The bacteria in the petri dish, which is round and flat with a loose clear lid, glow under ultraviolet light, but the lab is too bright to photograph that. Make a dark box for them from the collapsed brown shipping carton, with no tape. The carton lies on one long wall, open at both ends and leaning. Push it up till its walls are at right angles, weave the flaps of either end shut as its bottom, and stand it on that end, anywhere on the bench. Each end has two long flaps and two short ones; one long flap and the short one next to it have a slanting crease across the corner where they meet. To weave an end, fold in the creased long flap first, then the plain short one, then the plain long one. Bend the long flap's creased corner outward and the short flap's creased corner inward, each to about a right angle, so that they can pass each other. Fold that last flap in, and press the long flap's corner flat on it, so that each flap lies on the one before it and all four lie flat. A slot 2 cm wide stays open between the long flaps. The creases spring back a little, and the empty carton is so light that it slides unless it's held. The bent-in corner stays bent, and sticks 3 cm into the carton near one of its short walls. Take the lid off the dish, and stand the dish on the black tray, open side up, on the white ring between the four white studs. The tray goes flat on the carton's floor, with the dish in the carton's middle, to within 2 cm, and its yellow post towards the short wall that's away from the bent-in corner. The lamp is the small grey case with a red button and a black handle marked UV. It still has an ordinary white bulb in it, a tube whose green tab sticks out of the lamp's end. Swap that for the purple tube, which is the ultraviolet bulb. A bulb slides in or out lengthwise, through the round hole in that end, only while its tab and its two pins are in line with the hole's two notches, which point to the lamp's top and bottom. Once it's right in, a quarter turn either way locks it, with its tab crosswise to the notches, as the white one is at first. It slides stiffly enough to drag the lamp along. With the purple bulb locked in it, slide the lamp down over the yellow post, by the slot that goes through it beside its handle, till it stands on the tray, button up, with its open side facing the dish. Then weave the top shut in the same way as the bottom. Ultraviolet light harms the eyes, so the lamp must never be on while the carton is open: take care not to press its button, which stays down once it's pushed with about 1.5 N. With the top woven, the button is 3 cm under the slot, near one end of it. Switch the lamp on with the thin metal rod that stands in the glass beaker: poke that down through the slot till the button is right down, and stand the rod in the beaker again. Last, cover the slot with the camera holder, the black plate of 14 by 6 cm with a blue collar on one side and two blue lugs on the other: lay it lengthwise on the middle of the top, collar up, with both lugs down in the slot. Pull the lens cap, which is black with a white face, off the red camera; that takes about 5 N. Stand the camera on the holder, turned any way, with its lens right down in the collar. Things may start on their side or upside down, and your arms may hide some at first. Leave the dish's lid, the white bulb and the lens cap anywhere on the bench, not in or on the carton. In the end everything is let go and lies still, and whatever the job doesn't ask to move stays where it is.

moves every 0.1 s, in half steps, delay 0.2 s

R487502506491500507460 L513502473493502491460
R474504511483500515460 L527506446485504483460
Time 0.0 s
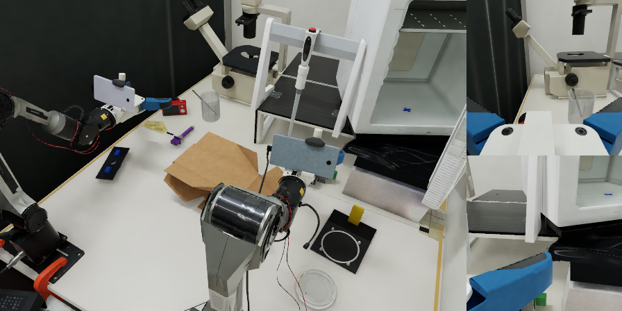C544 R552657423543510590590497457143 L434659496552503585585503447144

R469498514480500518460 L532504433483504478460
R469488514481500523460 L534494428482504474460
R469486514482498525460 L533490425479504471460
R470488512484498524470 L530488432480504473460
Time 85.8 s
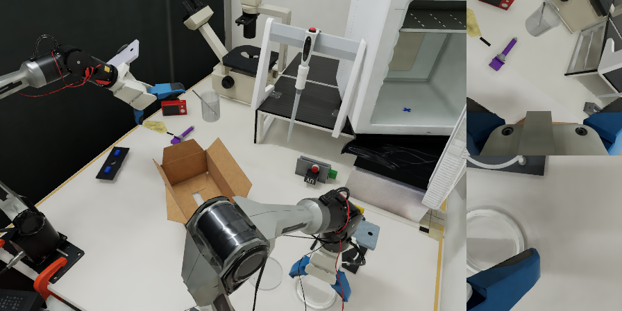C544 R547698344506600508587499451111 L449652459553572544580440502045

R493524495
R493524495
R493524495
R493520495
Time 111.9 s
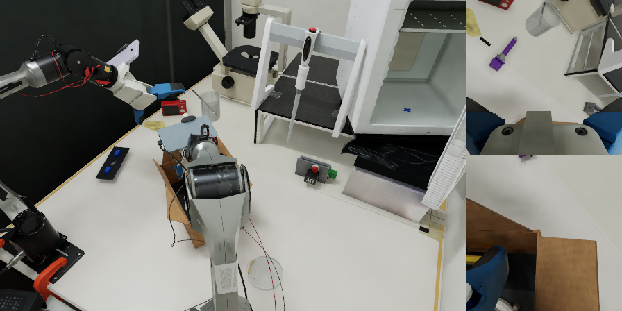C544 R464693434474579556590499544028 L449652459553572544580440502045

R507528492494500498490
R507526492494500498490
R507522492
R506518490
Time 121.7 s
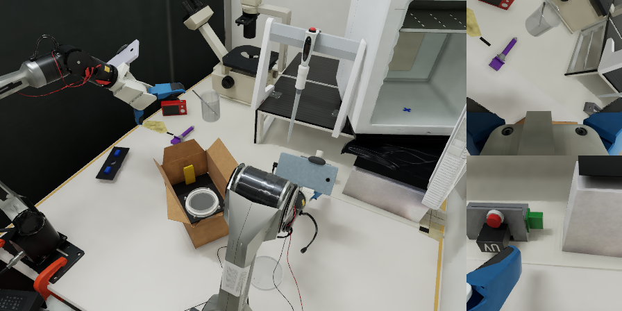C544 R554694422541545580589498455061 L449652459553572544580440502045

hold
R508508512
R514514525
R513510522
R513508522
R513508522
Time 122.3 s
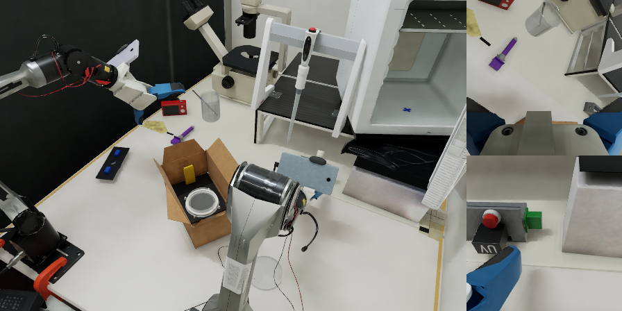C544 R555696424541545579589499455061 L449652459553572544580440502045

R512510524
R509508516
R506508511
R506508511
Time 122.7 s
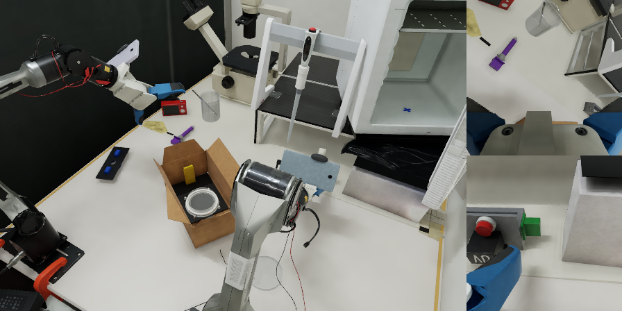C544 R557697428541544580589499455061 L449652459553572544580440502045

R506510513499502502500
R508510514
R506512513
R505510508
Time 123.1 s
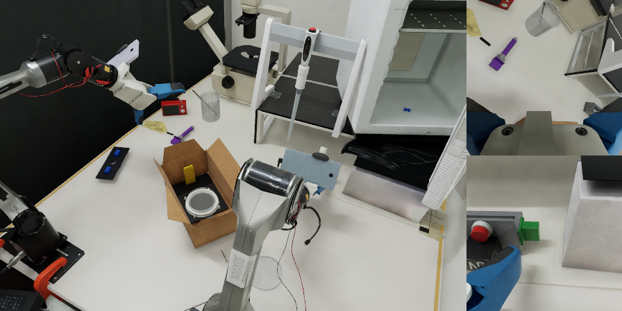C544 R558698431541544580589499454061 L449652459553572544580440502045

R500508504498498499490
R500506500498498499490
R498504499497498501495
hold
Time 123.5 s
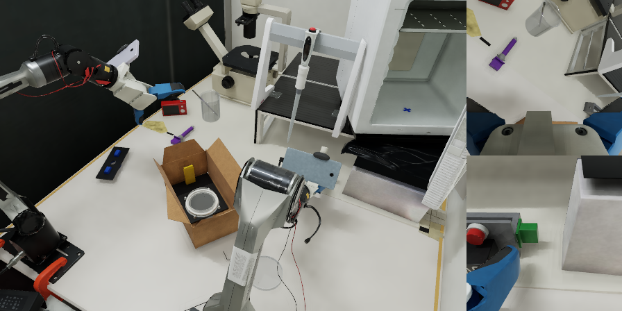C544 R559699432542544580589500454055 L449652459553572544580440502045

hold
hold
R498500499498500499489
R500500500498500499489
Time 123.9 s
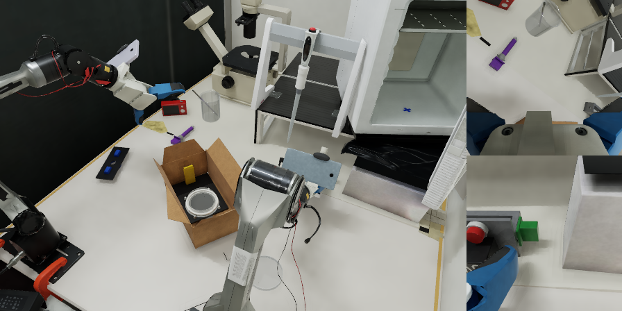C544 R559699432541544579589500454052 L449652459553572544580440502045

R502498501501500498494
hold
R503496499
hold
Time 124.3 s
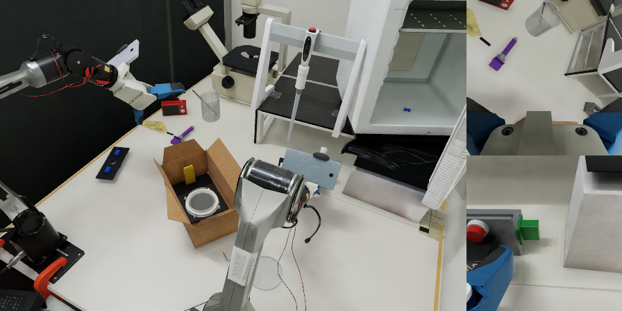C544 R559700432541545579589500454042 L449652459553572544580440502045

R502498501501500498489
R500498500500500500489
R500498500500500500495
hold
hold
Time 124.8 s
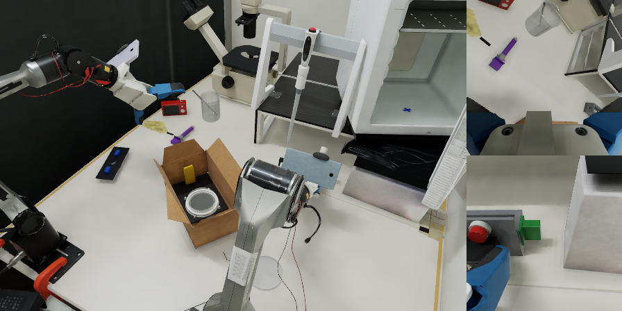C544 R559699432541545579589500454034 L449652459553572544580440502045

hold
R500500500500500500488
R500500500500500500488
R500500500500500500488
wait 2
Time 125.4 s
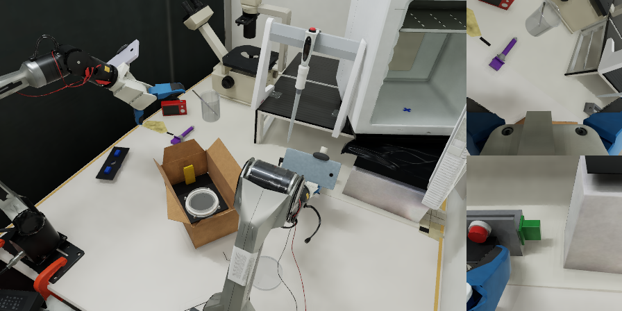C544 R559699432541545579589500454033 L449652459553572544580440502045

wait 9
R497484492
R493468484
R476456467497498497490
R463446456499496491490
R457438451501496487490
R462438466495488479490
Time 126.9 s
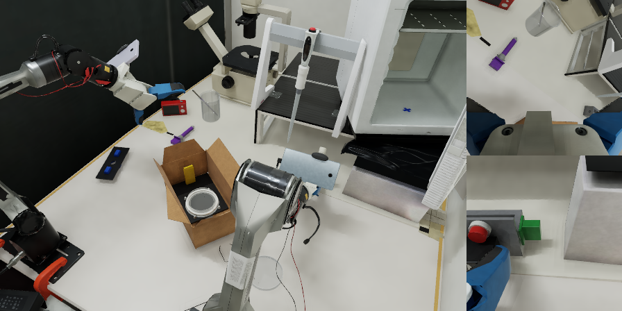C544 R556698427540548578589498455033 L449652459553572544580440502045

R469440480488482470490
R476442489484478464490
R474446490483474461490
R474448490483474461490
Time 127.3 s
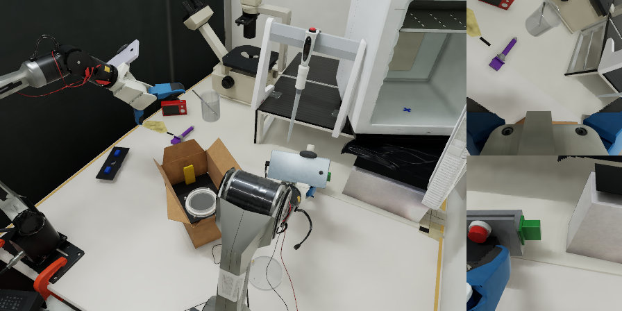C544 R550691420539549578592486463033 L449652459553572544580440502045

R473450492482472463490
R473448498483472461490
R474446501485472462490
R476444508485470460490
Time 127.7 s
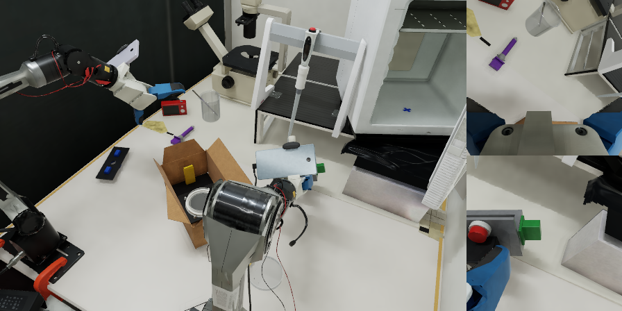C544 R546685418536552578591464481033 L449652459553572544580440502045

R476442512487470461490
R478438519489470462490
R477434521490468460490
R478432524492468460490 L506494496494488493500
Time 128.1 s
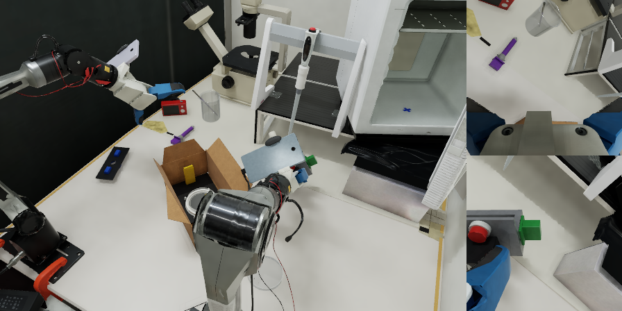C544 R541680417533555577584446503033 L449652459553572544580440502045

R478434524492468460490 L510490491485476488500
R478434524492468460490 L513486488480466484500
R477436526491466458490 L511482487479462483500
R477434526491466456490 L511480487479462481500
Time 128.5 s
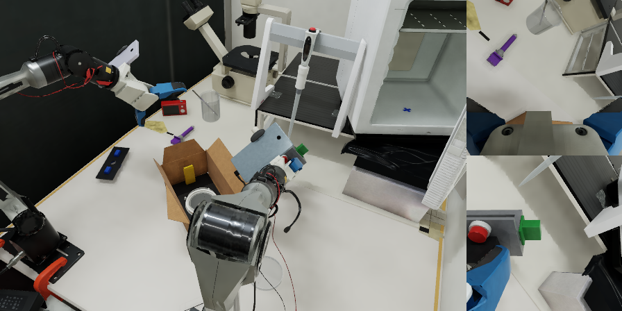C544 R538674419529556578571433522033 L451652458553572545577437511045

R477434527491466456490 L511478487479460481500
R477436526493466457490 L511478487480460479500
R477436526493466457490 L509476488483460478500
R477434526493466457490 L509476488483460478500
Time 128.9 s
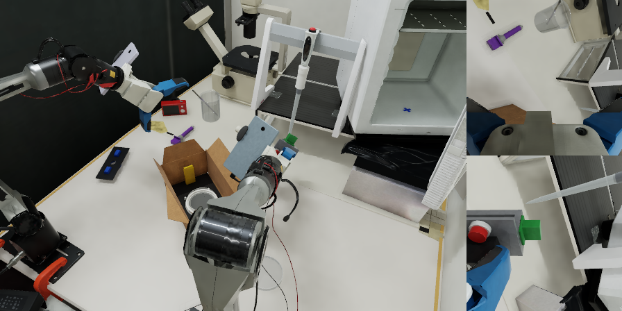C544 R534668422524557578551424540033 L454650455550573547566433534045

R477432527495466457490 L509474488483460476500
R477432527496464455490 L509474488483460476500
R477434527498464456490 L508472490484460475500
R477434527498462456490 L508470490485460473500
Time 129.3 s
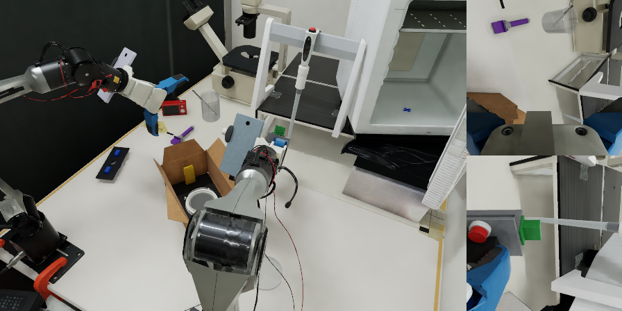C544 R530662425521559578527420553033 L457648453547573550549431553045

R476436529497464458490 L508470490487460472500
R474436529498464461490 L508470490487460472500
R474438529498464461490 L507472492487460472500
R474442529499464459490 L505474491487462472500
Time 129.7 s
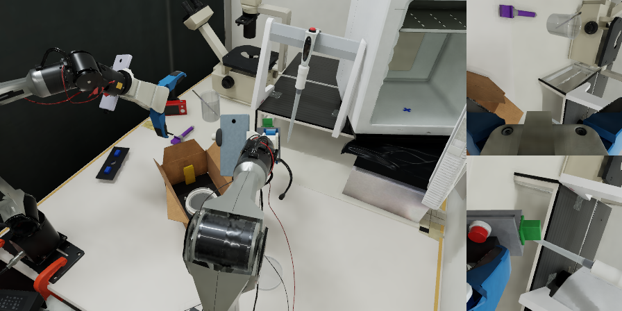C544 R526656429517560578498421561033 L460645450546571554527431568045

R473446530498464461490 L507476492488462470500
R473450530498464461490 L509476493488462470500
R473452530498464461490 L507480492488462470500
R471454530498464461490 L507484492488464470500
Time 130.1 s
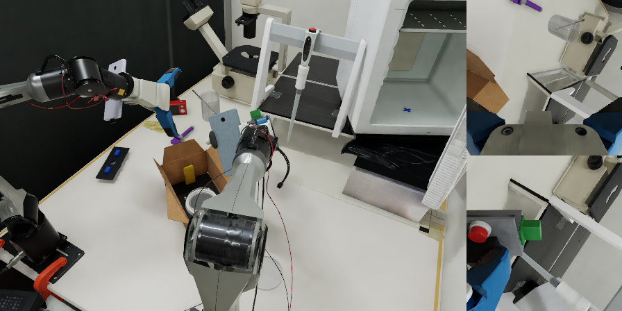C544 R521650433512560579470426560033 L463641448545568558501434575045

R471456532498462461490 L509484493489464468500
R471456532500462461490 L509486493489466468500
R471456532501462460490 L508488495491466469500
R470458533502462462490 L508488495491466469500
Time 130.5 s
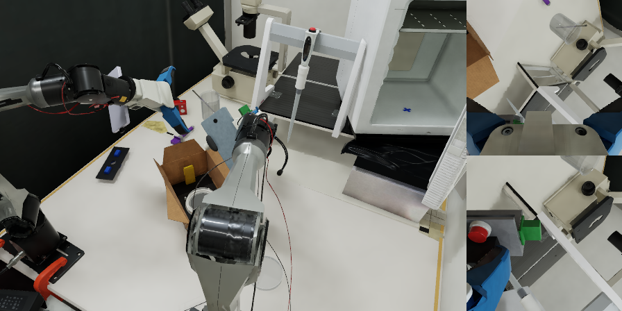C544 R516645437507561579444437554033 L465638446546563562474442577045

R468458533502462462490 L508488495491468467500
R469458531504462463490 L508486495491468467500
R467458530504462463490 L508486495492468465500
R466460532504460463490 L503490499496478477500
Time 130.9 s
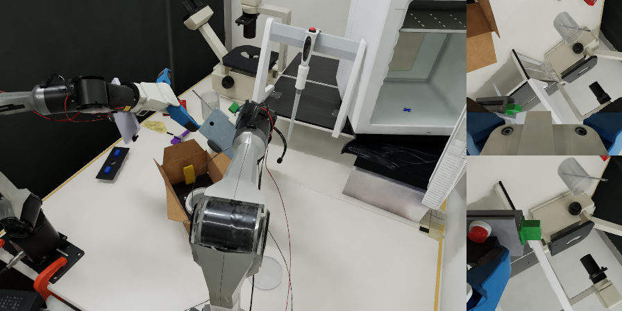C544 R511642441502562578423451541033 L468635444546559567451454574045

R466460532505460464490 L499492504498488489500
R464460531505460464490 L495496507503494499500
R462462531507460466490 L495498507
R463462529507460466490 L495498507
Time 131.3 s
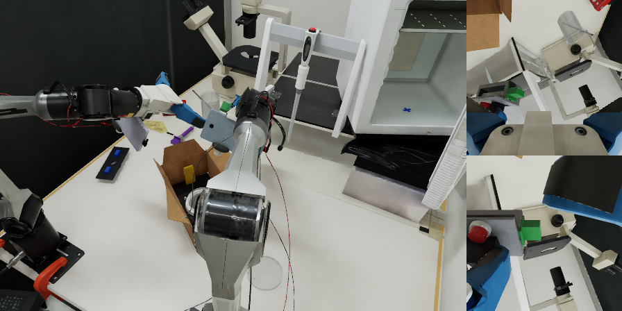C544 R506639445497563577408468523033 L469634442546555569438464570045

R463464529508460467490 L495496507
R461464528508460467490 L496496505
R461464530510460468490 L497498503
R459464529510458468490
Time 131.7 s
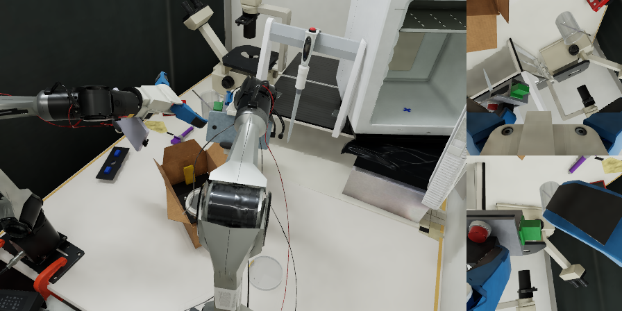C544 R500637448491564576401485501033 L469634443545555570438463569045

R459464527512458468490
R459464527512458468490
R458464527514458469490
R469470518510472478490
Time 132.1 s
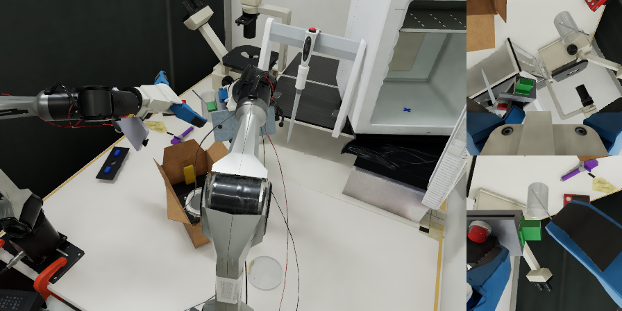C544 R495635452485565575403502478033 L469634443545555571437462568045

R470470516512474481490
R472470517511476483490
R474470518511474483490
R478472513511482489490
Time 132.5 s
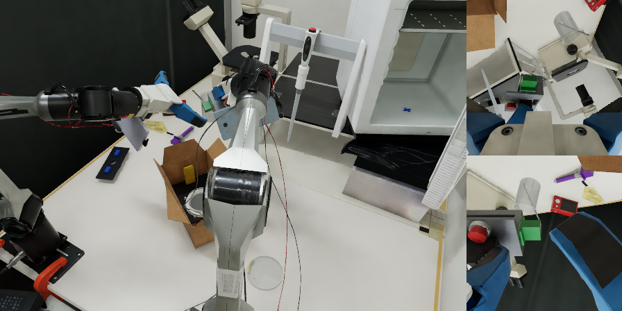C544 R490633454480565573409515462033 L469634443545555571437462568045

R479474511511484489490
R478472513511484489490
R475472514511480487490
R475470514511480487490
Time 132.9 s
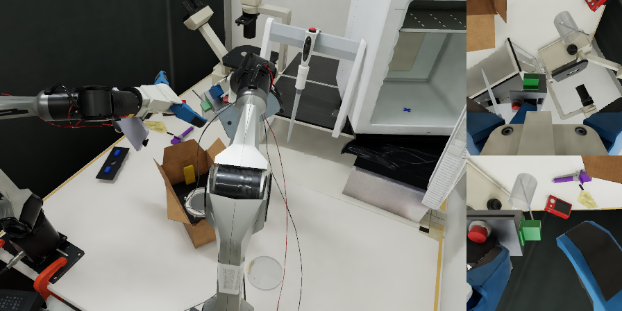C544 R488633456477565573415523453033 L469634443545555571437462568045

R480472512510484491490
R484474509508490495490
R487476506509494499490
R487476506508496501490
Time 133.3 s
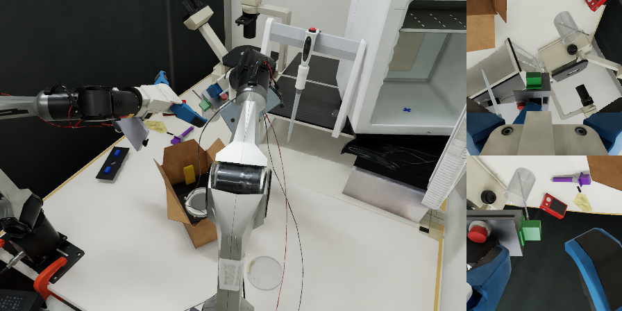C544 R486632457475565572421529446033 L469634443545555571437462568045

R489476506507496503490
R490478505506498502490
R493480506
R497484503
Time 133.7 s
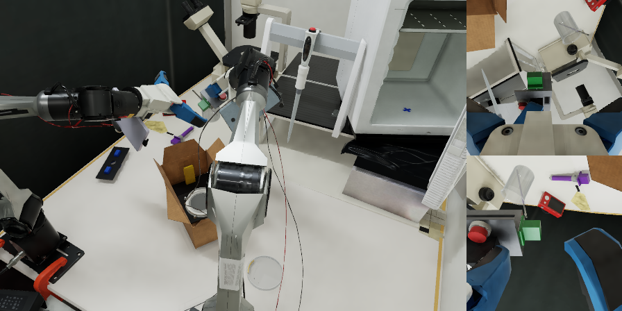C544 R485632457474564572422530445033 L469634443545555571437462568045

R497492501
hold
hold
hold
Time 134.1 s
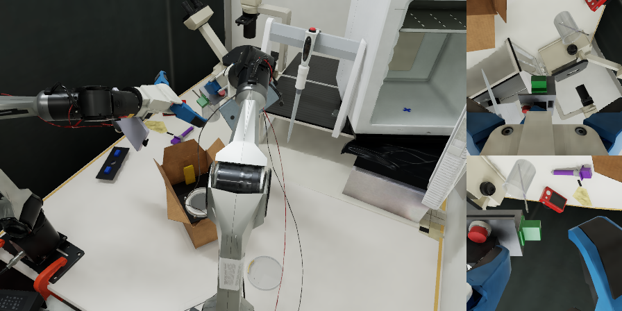C544 R485630458473563573423531445033 L469634443545555571437462568045

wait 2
L509512514
L519524529501502498500
L527530536
L529526535500504496500
L527518530500504494500
L519510518500504494500
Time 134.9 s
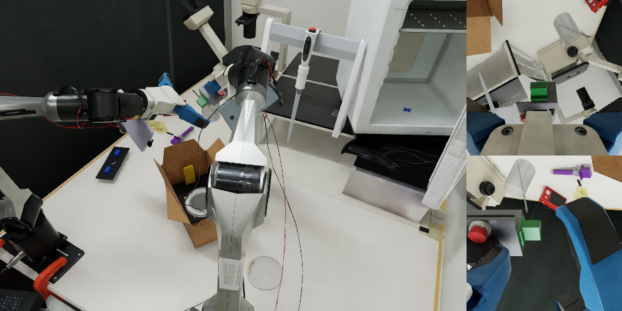C544 R484629458473563573423531445033 L470638447544555571437462568045

L516508515
L517506513
L516506515
L516508515
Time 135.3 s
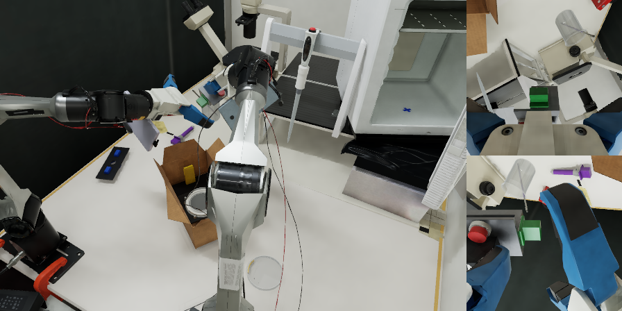C544 R484629458473563573423531445033 L473640450545554571437463569045

L514506514
L514504514
L513502511
L510500508501502496494
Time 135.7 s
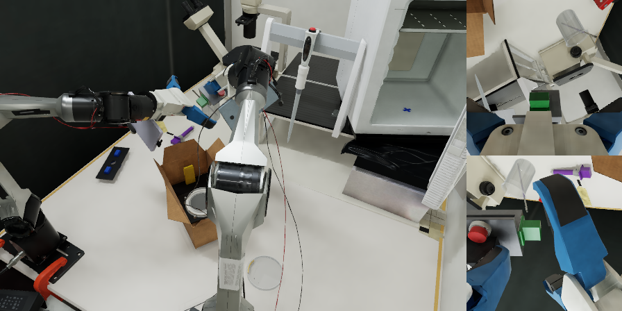C544 R484629458473563573423531445033 L474642453545554571437463569045

L509496505501502496494
L507496505
L506496502
L506498502
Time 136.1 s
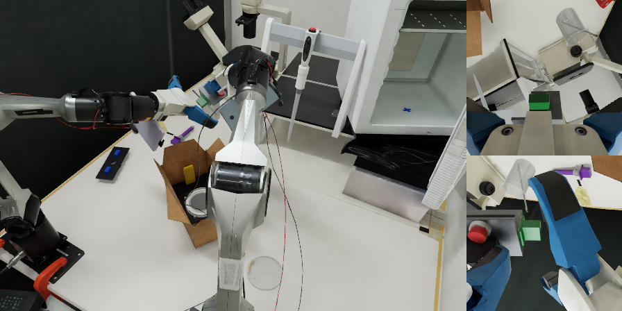C544 R484629458473563573423531445033 L475643454546554571437463568040

L506498502
L504498501499502497490
L502500501500500500490
hold
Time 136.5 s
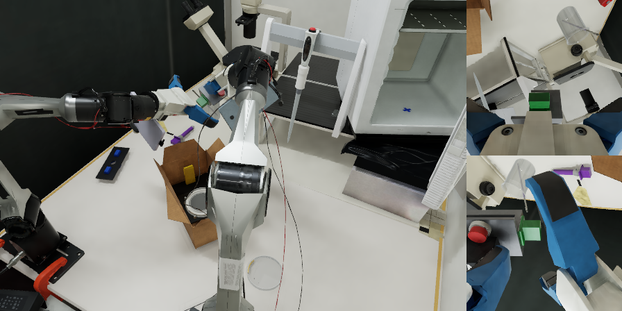C544 R484629458473563573423531445033 L475643454547553571437463569038

hold
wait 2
L497498501500500500491
L497498501500500500491
hold
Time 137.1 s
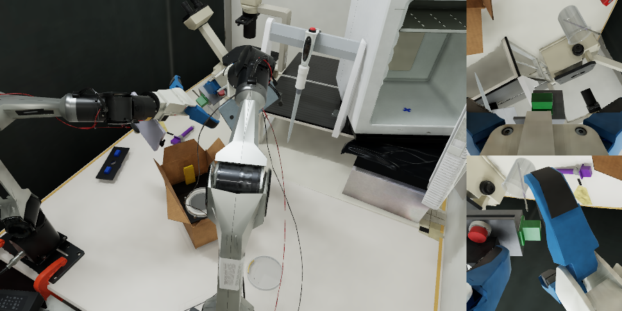C544 R484629458473562573422531445033 L476643454547553570438463569028

hold
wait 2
L497498501500500500488
L498498499500500500488
L500498500500500500488
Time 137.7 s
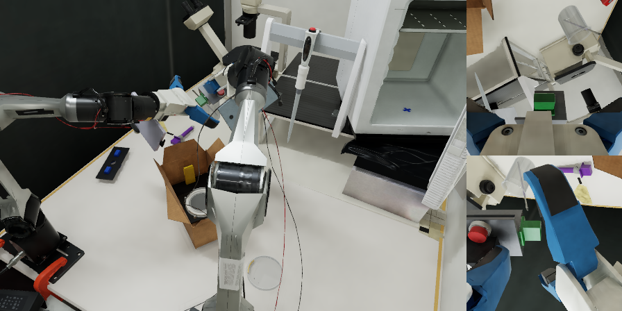C544 R484629458473562573422531445033 L476643454547553570438463569024

hold
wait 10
R503502499505498504490 L500498500488504491490
R503502499512494507490 L503500499477510482490
R501500498517492511490 L503498497471514476490
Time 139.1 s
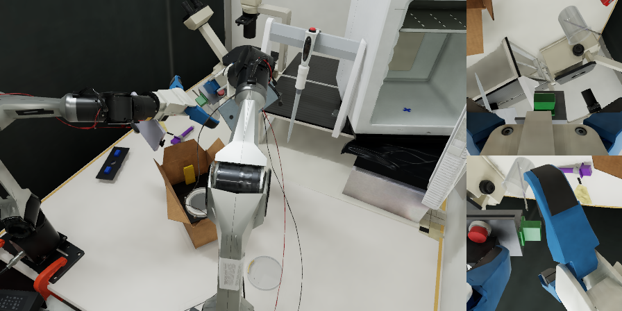C544 R484629458473562573422531445033 L476643453547554570438464570024

R501496498519492512490 L505494498470516473490
R501498498519492512490 L503492497468516473490
R501498498518492514490 L505492498468516473490
R501498498518492514490 L505492498468516473490
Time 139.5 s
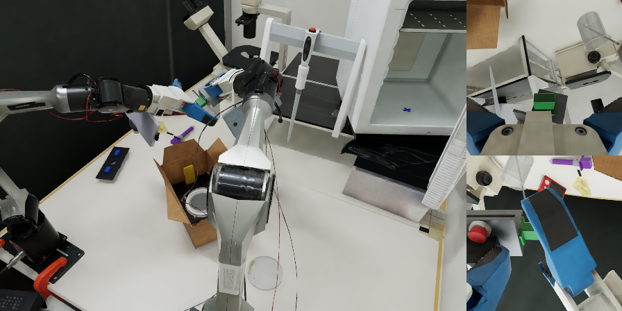C544 R485630457467555577423531444033 L476644453557559557440483578024

R501496496519492512490 L505490498468516473490
R501492496519492512490 L507488498468516471490
R501490496521492512490 L507486498470516471490
R501488496521492512490 L507484498472516472490
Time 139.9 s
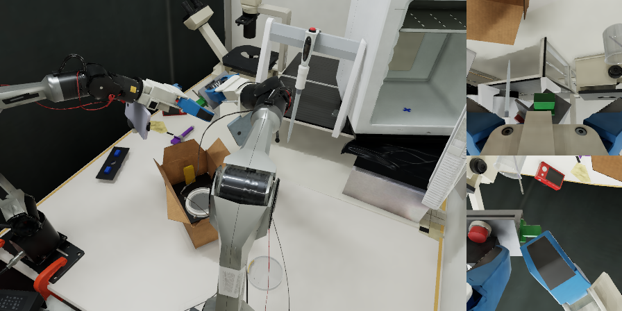C544 R485632456460545579423530444033 L476645452569561539446508584024

R501492496521492512490 L508488497470516471490
R501498496518492514490 L508492495470516473490
R502500494518492514490 L510494495468516473490
R503502497516492515490 L505498493469514475490
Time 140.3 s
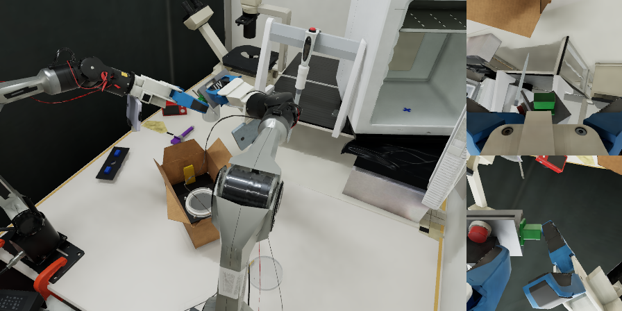C544 R485630455454534582424532444033 L476643452580555522456531584024

R503504499516492515490 L502500490469514475490
R502504501512492513490 L498502489474512479490
R502506501508494512490 L497504486478510485490
R504506500506496513490 L496506488481508488490
